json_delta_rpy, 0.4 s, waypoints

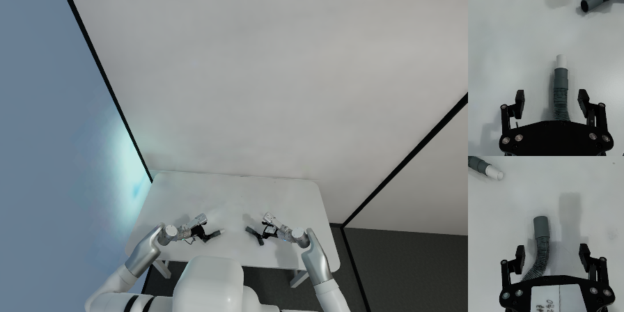R 439 -182 88, 40 65 -64, 87 -49 3, 70. L 407 118 88, 46 -61 -65, -82 -58 -5, 70. Camera -50 -40 1170, 69 4 -72, 8 -100 3

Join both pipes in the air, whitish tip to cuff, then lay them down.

{"right": {"position": {"x": -11.6, "y": -0.6, "z": -13.8}, "rotation": {"roll": -3.1, "pitch": 4.4, "yaw": 4.3}}, "left": {"position": {"x": -20.9, "y": -1.8, "z": -13.3}, "rotation": {"roll": 2.1, "pitch": 4.8, "yaw": -3.2}}}
